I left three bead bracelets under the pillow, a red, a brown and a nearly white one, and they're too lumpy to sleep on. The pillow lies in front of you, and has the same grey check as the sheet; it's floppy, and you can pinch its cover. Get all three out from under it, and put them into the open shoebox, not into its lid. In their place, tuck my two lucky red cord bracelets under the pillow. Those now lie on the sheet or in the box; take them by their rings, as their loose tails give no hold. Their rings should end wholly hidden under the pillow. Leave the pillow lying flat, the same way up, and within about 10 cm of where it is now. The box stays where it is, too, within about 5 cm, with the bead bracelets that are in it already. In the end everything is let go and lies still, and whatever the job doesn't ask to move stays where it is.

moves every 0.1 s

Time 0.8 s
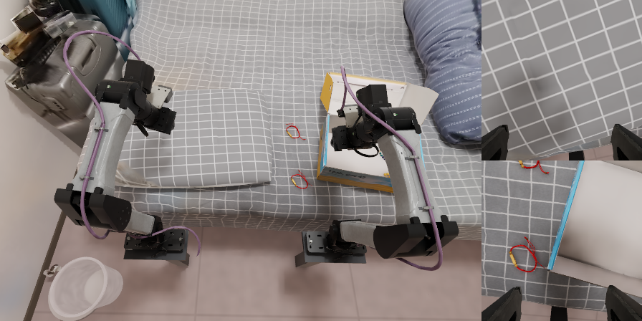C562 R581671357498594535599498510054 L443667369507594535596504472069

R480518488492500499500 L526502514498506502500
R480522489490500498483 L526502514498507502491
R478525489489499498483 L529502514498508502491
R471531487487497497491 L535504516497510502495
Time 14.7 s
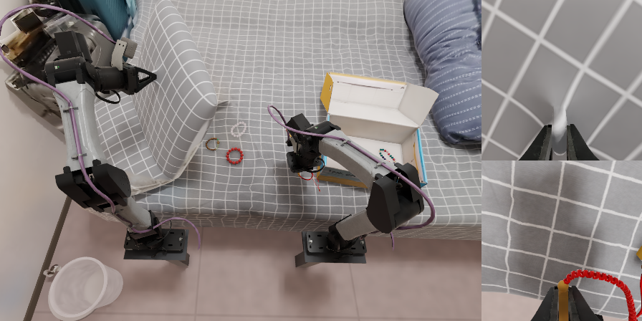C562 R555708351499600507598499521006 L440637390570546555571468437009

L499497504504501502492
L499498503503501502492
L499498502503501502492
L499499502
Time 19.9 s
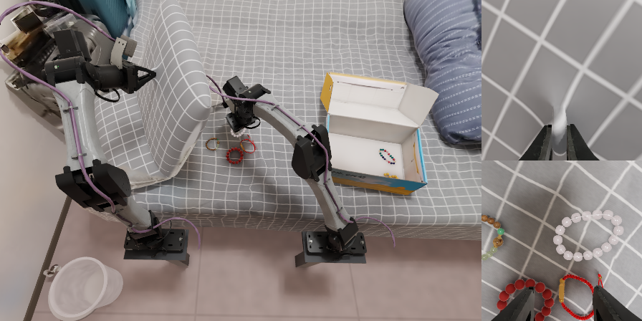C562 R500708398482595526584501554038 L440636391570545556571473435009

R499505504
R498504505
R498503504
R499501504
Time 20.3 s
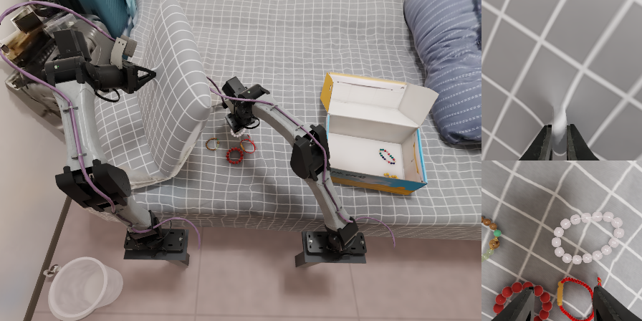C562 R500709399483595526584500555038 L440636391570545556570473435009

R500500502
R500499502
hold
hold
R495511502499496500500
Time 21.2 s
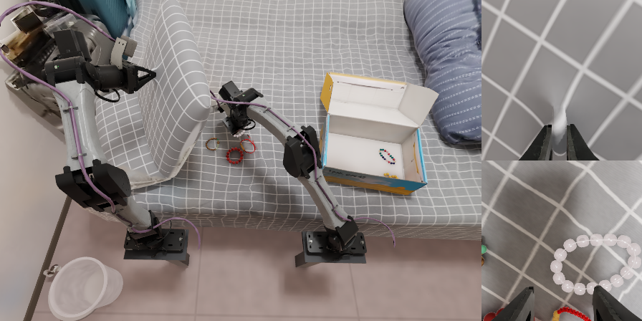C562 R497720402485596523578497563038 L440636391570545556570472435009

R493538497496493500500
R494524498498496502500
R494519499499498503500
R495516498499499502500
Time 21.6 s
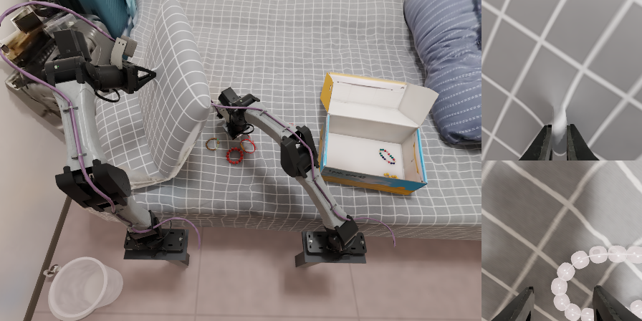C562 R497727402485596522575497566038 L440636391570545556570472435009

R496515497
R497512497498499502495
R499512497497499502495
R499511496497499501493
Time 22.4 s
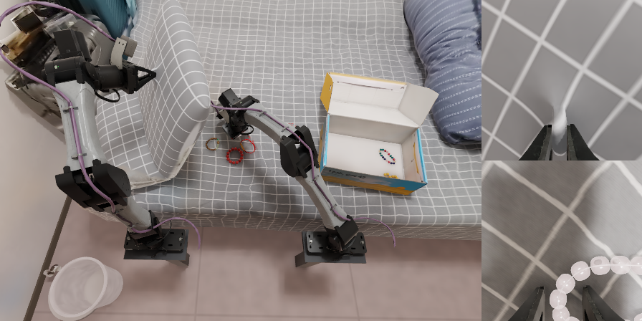C562 R496729403484596523575497566023 L440636391570545556570472435009

R499510494497500501493
R500510494497500501493
R499510494496499500493
R498510493496499500493
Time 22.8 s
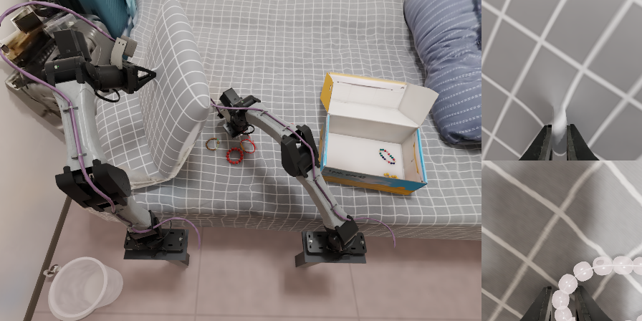C562 R497729404483596524576497565014 L440636391570545556570472435009

R498510492496499500494
R498510492496499500495
R498510492496499500495
R501499492496499500506
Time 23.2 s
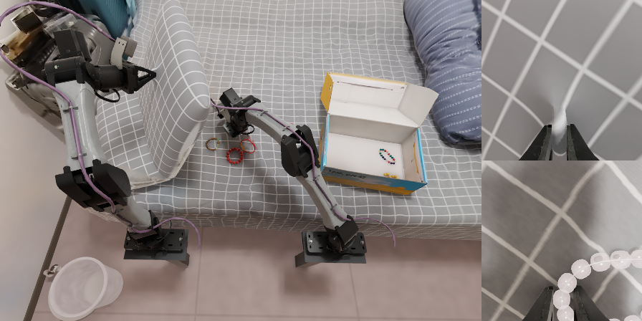C562 R497729404483596523575497566013 L440636391570545556570472435009

R504487492497499500500
R511469491497499500500
R517451490497499500500
R532436488497500500500
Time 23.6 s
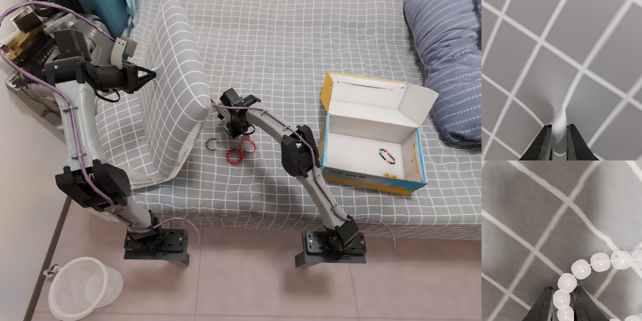C562 R498728401484597518574500567013 L440636391570545556570472435009

R544422490500502500500
R537426498505502502500
R541422503508502503500
R543427501508502503500
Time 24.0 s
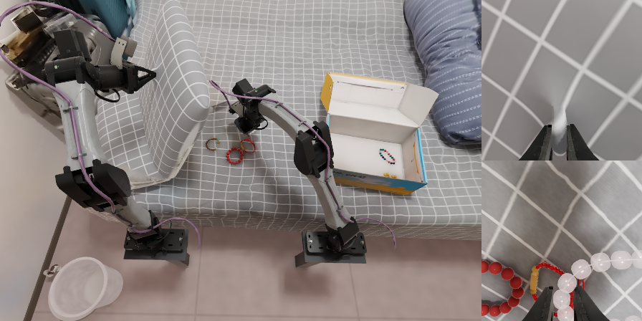C562 R510715397484598515576502565013 L440636391570545556570472435009

R552430496506502502500
R538440497507501502500
R541437498508501502500
R543437497508501501500
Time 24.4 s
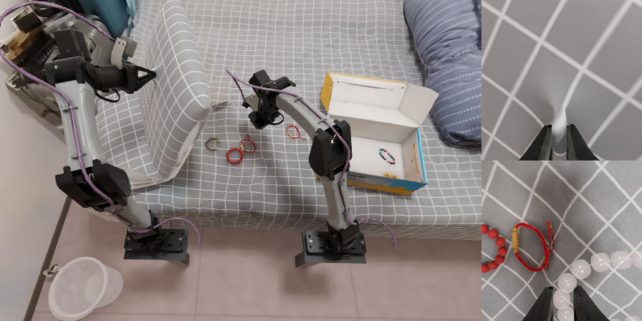C562 R522704396484598515577503563013 L440636391570545556570472435009

R550435492506500501500
R548435492507500501500
R546439493507501501500
R530453492506500500500
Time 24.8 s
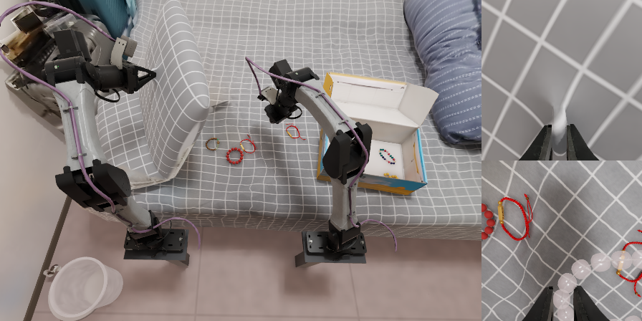C562 R535693394484597517579503561013 L440636391570545556570472435009

R518466493505499500500
R508473494505499500500
R507473496506499501500
R506473498507500501500
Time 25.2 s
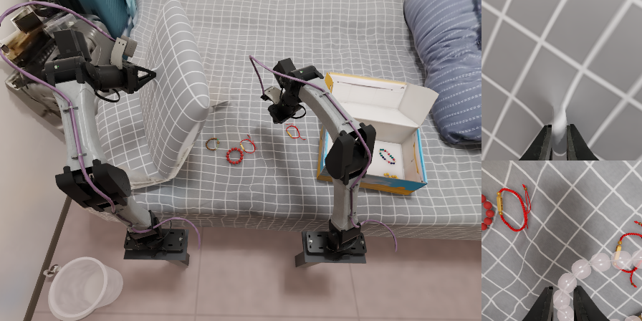C562 R536692393484598515578503562013 L440636391570545556570472435009

R506473498507500501500
R506474499507500500500
R506479499505500500500
R505488501504500499500
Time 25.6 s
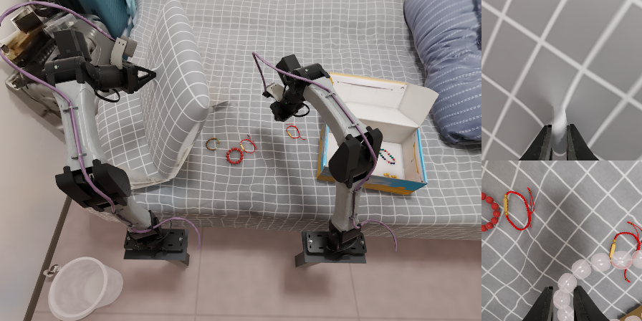C562 R537685392482597519578502563013 L440636391570545556570472435009

R503496503
R502500504
R501500503
R500500503
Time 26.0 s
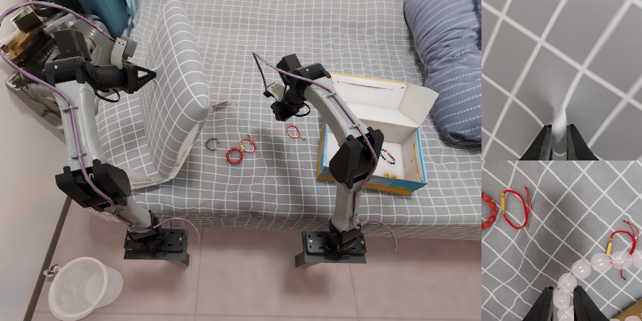C562 R538685392484597520578500563013 L440636391570545556570472435009

R499500502
R499500502
R499500502
R499500502
R498500502
R498500501
hold
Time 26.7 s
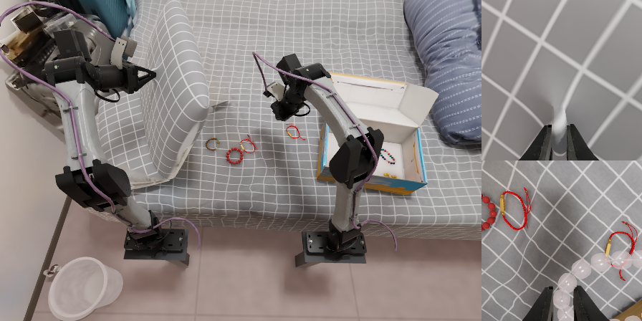C562 R538685392483596521578500563013 L440636391570545556570472435009

hold
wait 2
R513500498
R526500496499502500500
R539501492
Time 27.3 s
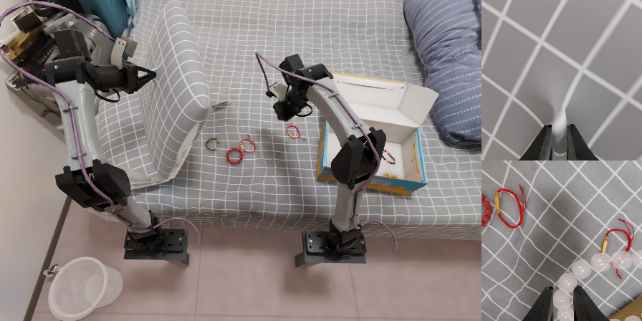C562 R542685392484597521579499562013 L440636391570545556570472435009

R546499490
R542498489500500501500
R538498488
R536500488
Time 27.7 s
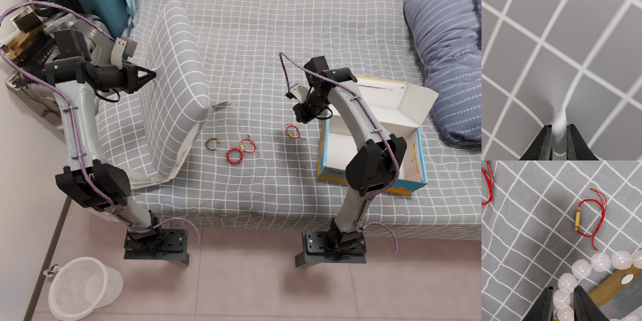C562 R558684389486597522581498559013 L440636391570545556570472435009

R537502487499498502500
R525502490499498502500
R525502489499497502500
R527502489499497502500
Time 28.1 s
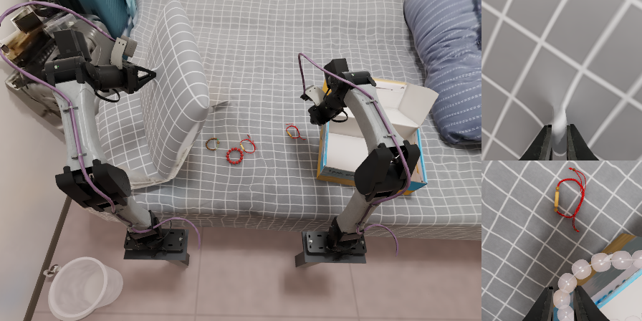C562 R569684387487596523582497558013 L440636391570545556570472435009

R534504486498497502500
R526503489499498502500
R525502488499498502500
R526503487498497503500
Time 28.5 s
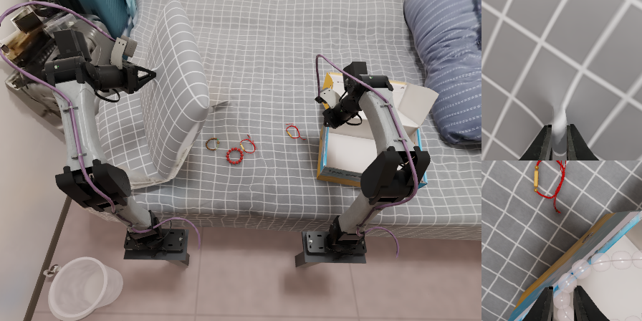C562 R580684385488596524583497556013 L440636391570545556570472435009

R533503486498497503500
R526503487498498503500
R523507485497497503500
R523511483497496503500
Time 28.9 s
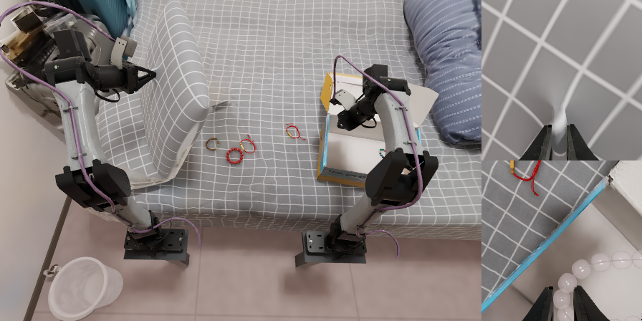C562 R592684383488596525583496555013 L440636391570545556570472435009

R530514483496497503500
R523511486497498503500
R517517489498497503500
R513527489498496504500
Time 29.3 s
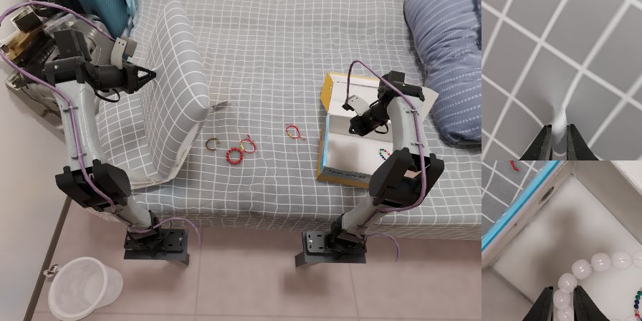C562 R602688379488597523584497554013 L440636391570545556570472435009

R518535489498497504500
R517539492499498503500
R512542496501497503500
R506545499501497503500
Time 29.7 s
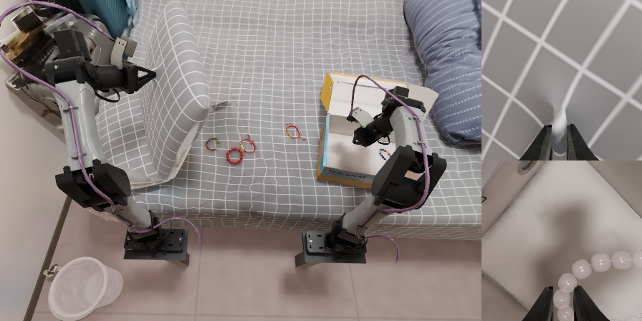C562 R609700376488597521584498554013 L440636391570545556570472435009

R500533501501497503500
R501534502501498503500
R502541501501498504500
R502550497498499504500
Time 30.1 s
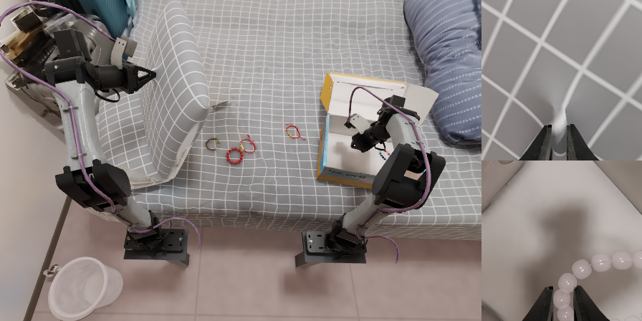C562 R611709376489596524584496555013 L440636391570545556570472435009

R501552496498498505500
R501548498499498504500
R499537499500498504500
R497529499500499504500
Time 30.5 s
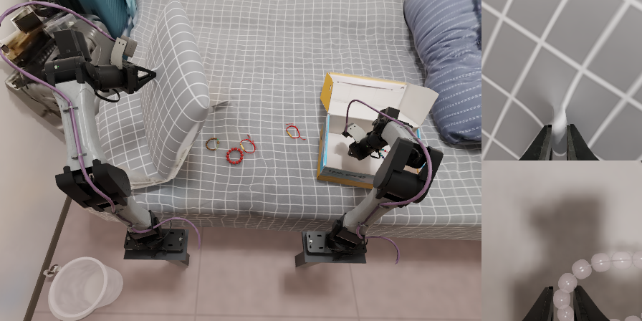C562 R613720376489597523584497555013 L440636391570545556570472435009

R494520499499499504514
R493517497498499504512
R492514494497499505513
R491513491496499505505
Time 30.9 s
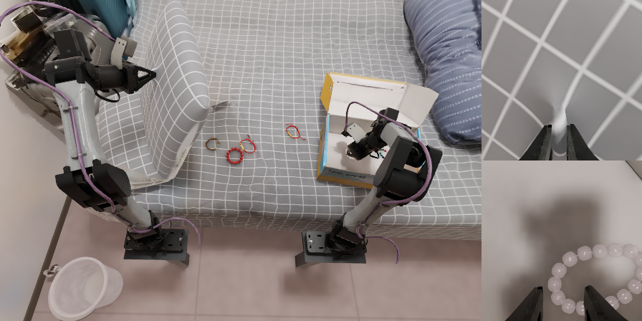C562 R614721378490596526583494555028 L440636391570545556570472435009

R491499490495499505500
R490486490495499505500
R491464490495499505500
R492445492497499505500
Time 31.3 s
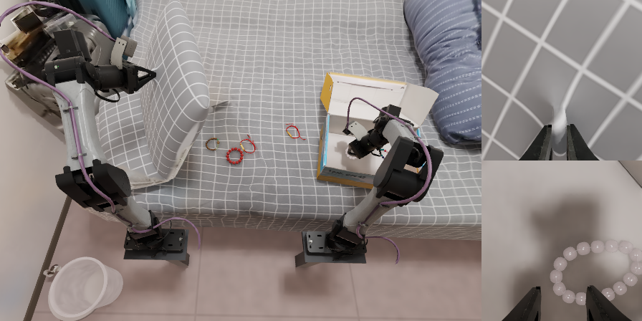C562 R614716378489596525583495555029 L440636391570545556570472435009

R490432490497499505500
R486429486496499505500
R470438480493498506500
R456447476490498506500
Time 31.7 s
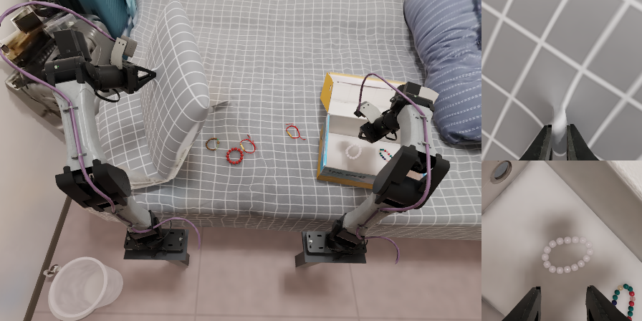C562 R613692380491595530583491555029 L440636391570545556570472435009

R443468474489498506506
R442483476489499504506
R448495476489501502500
R466500481490502501500
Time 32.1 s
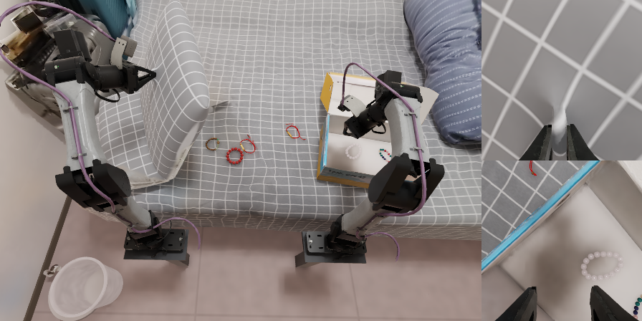C562 R595684378487596524579496561034 L440636391570545556570472435009

R468502484492503501500
R465503486493503500500
R457502486494502499500
R465503487494502500500
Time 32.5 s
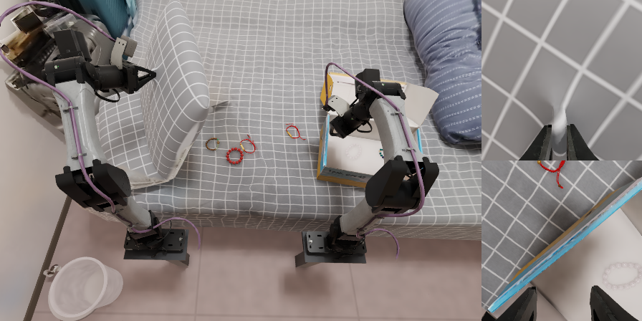C562 R583684377487597522578497562034 L440636391570545556570472435009

R468504486494503499506
R467505486494503499506
R460505486494502498500
R468504487494502499500
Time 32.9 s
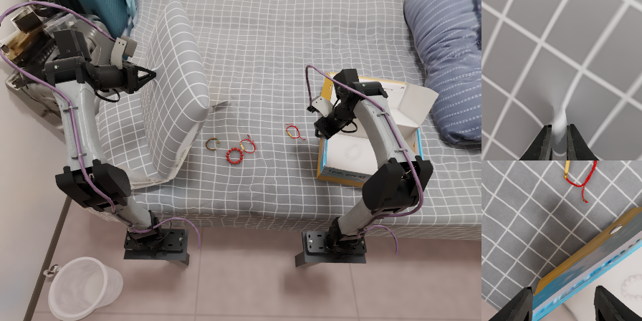C562 R571684376487597520577497563040 L440636391570545556570472435009

R470505489494503498500
R468507491494503498500
R460509492494502498500
R468512492493502498500
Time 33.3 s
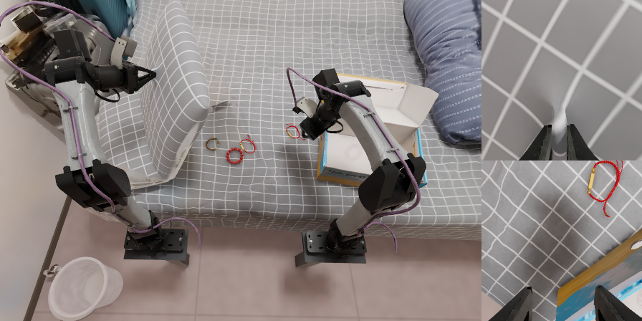C562 R559683374488597519576497564040 L440636391570545556570472435009

R470514493493503497505
R469515493493503497505
R461517492494501497500
R469516492494501497500
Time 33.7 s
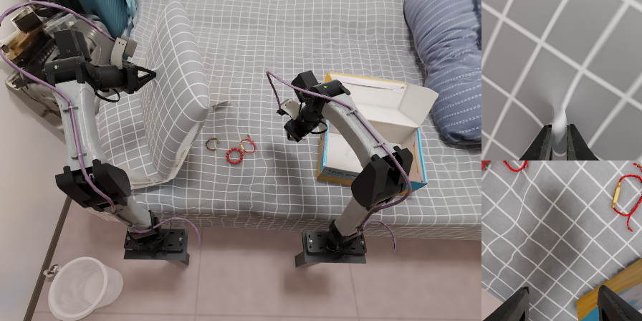C562 R548686373489598516576498565044 L440636391570545556570472435009

R471518493494502497500
R469519496495503497500
R462521496496502497500
R469520496496501497500
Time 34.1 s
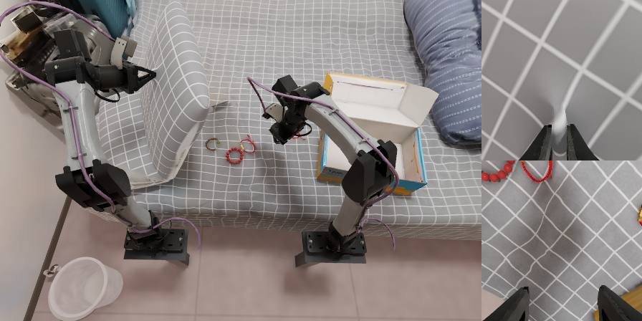C562 R537690373490599513575499566044 L440636391570545556570472435009

R470520496496502497500
R469520497496502497500
R462522496497501497500
R469521495496501497500
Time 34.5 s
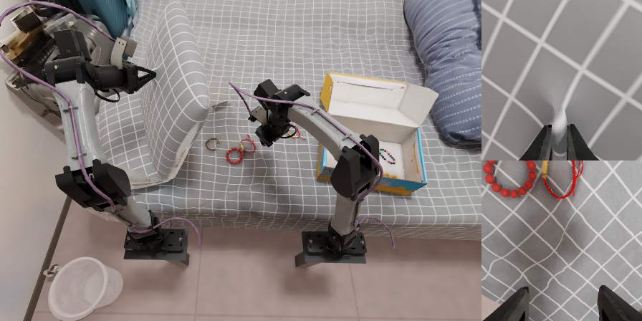C562 R526694372490599511574500567044 L440636391570545556570472435009

R470522495496501496500
R469522496496502496500
R463524495496501496500
R472523492495500495500
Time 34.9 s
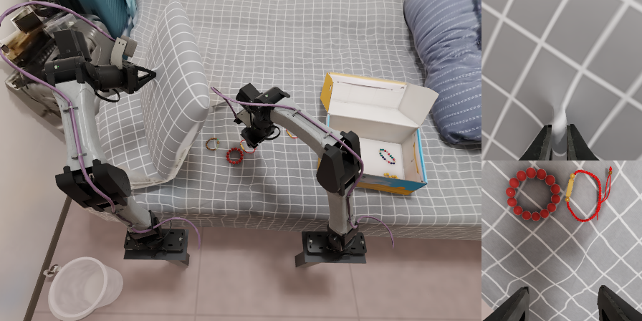C562 R514698373490599511573500568044 L440636391570545556570472435009

R474524491495501495500
R478522492495501494500
R476522492495501494500
R479523490495500494500
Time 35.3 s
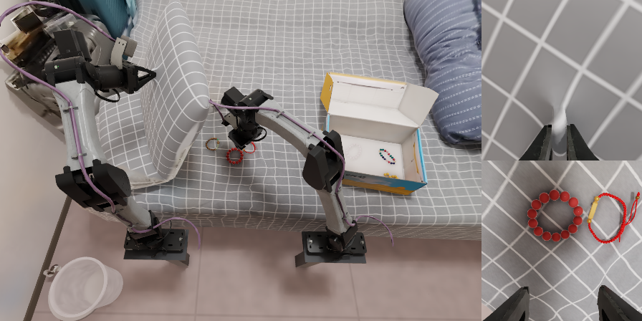C562 R504701374490599510573500569044 L440636391570545556570472435009

R489521489495501494500
R494519490495501494500
R495516492496501494500
R493517493496501494500
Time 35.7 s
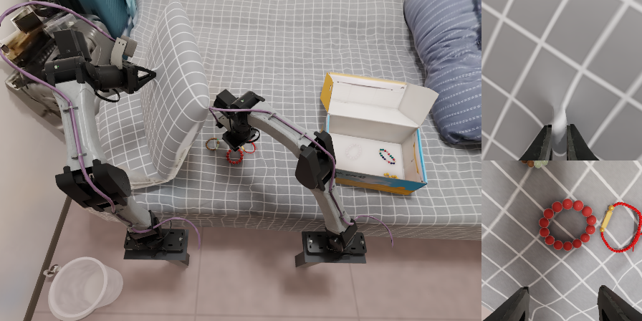C562 R500703373490599509573501569044 L440636391570545556570472435009

R494518491495501494500
R496519491495500494500
R497518491495500494500
R497518491496500494500
